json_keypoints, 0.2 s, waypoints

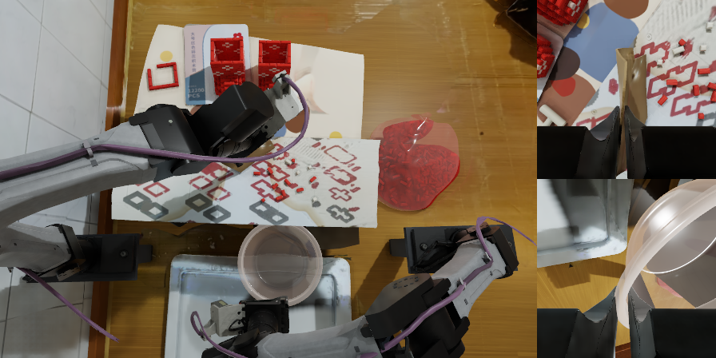R -114 -14 -41, 28 -5 -96, 96 0 28, 8. L 217 43 119, 41 -43 -80, -83 -54 -14, 4. Camera 15 12 724, 19 0 -98, -2 -100 0
{"right": {"points": [-147.2, -8.8, 74.5, -127.1, -14.3, -44.5, -100.2, -14.3, -36.6]}, "left": {"points": [167.4, 94.7, 215.3, 206.9, 36.6, 117.3, 226.9, 49.6, 120.6]}}

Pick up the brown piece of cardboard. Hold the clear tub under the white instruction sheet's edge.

{"right": {"points": [-132.4, -9.4, 81.8, -104.4, -12.6, -35.3, -85.4, -12.5, -29.1]}, "left": {"points": [164.1, 97.6, 215.2, 205.0, 40.4, 117.5, 221.6, 51.1, 120.2]}}
